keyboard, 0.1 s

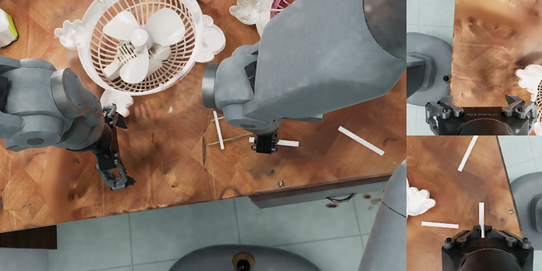R -63 821 208, 0 100 0, -16 0 -99, 6. L -312 747 177, 0 100 0, -20 0 98, 101. Camera 868, -22 94 26, 97 23 0

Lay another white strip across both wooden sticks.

R> a7 w3 e2 x6
